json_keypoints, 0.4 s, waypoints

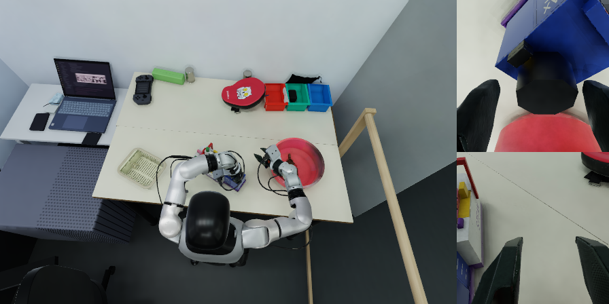R 378 -169 146, 67 67 -33, 71 -71 1, 38. L 276 -80 103, 4 -25 -97, 97 24 -2, 58. Camera -127 -45 1083, 47 1 -88, 6 -100 2
{"right": {"points": [297.5, -248.5, 186.1, 356.9, -148.0, 145.9, 398.1, -189.0, 146.4]}, "left": {"points": [270.8, -49.4, 219.0, 313.1, -70.4, 102.1, 237.9, -89.3, 103.9]}}

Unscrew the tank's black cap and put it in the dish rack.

{"right": {"points": [297.8, -248.9, 186.4, 356.3, -147.7, 146.3, 398.6, -189.5, 146.4]}, "left": {"points": [271.1, -50.6, 215.1, 299.5, -75.6, 99.2, 257.2, -86.2, 99.3]}}
